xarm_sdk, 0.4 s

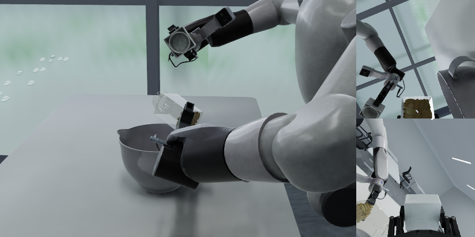R 364 -163 366, 8 98 18, 58 -19 79, 57. L 348 -14 212, 2 -100 1, 34 0 -94, 57. Camera 288 1036 568, 7 -95 -32, -100 -7 0
right.set_servo_cartesian([363.9, -163.3, 365.8, 77.2, -35.7, -177.2])
right.set_gripper_position(696)
left.set_servo_cartesian([348.1, -14.4, 211.8, -89.7, 19.8, -179.0])
left.set_gripper_position(694)

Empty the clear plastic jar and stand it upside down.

right.set_servo_cartesian([362.5, -165.3, 362.5, 73.6, -39.8, -175.9])
right.set_gripper_position(206)
left.set_servo_cartesian([343.9, -13.8, 207.3, -89.9, 15.6, -179.0])
left.set_gripper_position(204)
